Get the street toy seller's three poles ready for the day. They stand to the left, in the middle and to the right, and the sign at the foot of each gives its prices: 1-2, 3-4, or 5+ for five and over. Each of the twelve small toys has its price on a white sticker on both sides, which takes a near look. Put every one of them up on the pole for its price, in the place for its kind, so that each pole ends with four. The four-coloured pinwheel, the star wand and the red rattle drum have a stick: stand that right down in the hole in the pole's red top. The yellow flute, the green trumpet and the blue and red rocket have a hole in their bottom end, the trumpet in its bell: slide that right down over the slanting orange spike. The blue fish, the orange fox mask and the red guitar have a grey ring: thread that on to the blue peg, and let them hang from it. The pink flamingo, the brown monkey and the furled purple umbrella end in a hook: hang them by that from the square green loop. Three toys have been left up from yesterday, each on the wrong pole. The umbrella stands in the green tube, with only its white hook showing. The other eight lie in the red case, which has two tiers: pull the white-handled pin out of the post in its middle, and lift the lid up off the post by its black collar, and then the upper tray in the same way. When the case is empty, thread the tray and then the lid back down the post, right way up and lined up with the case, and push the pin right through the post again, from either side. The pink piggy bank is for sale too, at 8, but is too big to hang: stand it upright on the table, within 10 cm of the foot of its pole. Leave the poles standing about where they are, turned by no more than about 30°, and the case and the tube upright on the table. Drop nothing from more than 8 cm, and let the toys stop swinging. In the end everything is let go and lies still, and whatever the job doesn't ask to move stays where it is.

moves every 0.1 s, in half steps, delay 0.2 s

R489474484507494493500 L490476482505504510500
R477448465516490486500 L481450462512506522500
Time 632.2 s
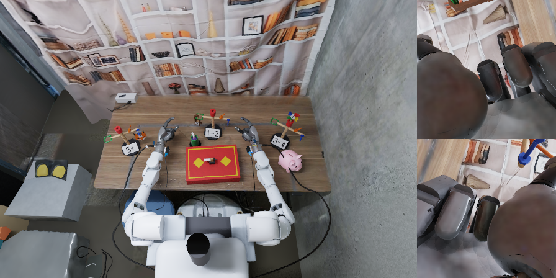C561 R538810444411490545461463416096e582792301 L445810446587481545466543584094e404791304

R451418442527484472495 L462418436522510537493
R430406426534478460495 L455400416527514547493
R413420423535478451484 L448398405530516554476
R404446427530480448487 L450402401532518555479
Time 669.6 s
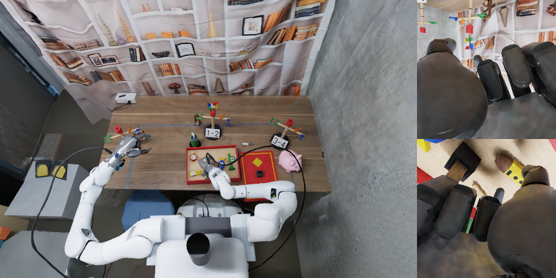C561 R484835378499600501519502402039e585776326 L417772393577558527497460592036e369754269

R501512503
R500510500
R500512500
R500516500
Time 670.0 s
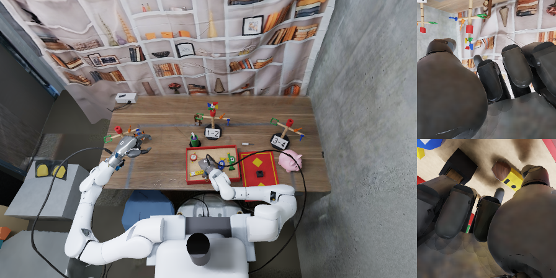C561 R484839377499600501519501402039e585779323 L417772393577558527497460592036e369754269

R500512500
R497504501498500499486e495512490
R493500500498500499486e491512492
R496500502500502500468
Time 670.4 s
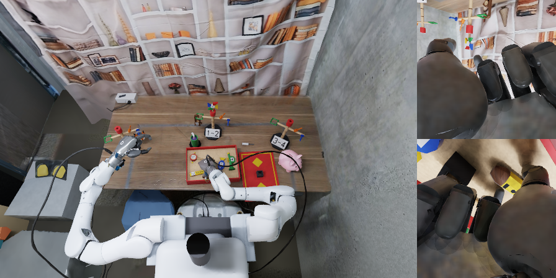C561 R484841377499600501519501402036e584780322 L417772393577558527497460592036e369754269

R501500503500500500476
R502500501500500500483
R502500501500500500483
R502500501500500500483
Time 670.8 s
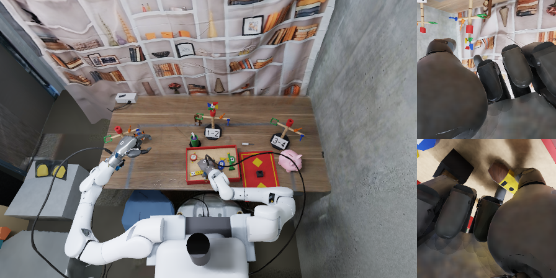C561 R483841378499600501519501402021e583781321 L417772393577558527497460592036e369754269

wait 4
R500484500
R500468500
R498438503
R496420502
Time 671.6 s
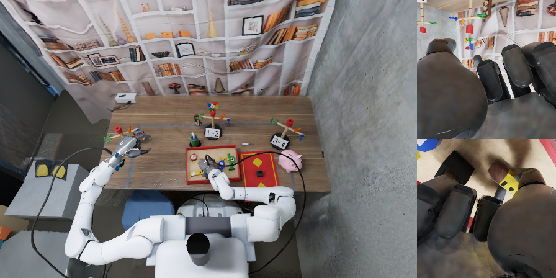C561 R484840377500600500519500402021e584781322 L417772393577558527497460592036e369754269

R495430504
R496452502
R497478501e497500501
R498490503e498506496
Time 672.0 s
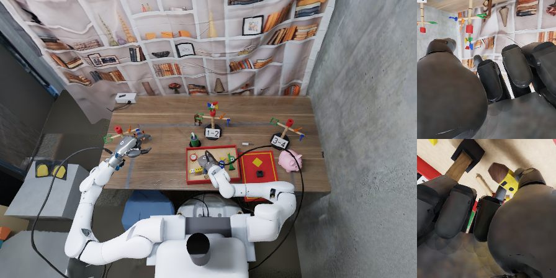C561 R484827377500600500519500402021e584777326 L417772393577558527497460592036e369754269

hold
hold
hold
hold
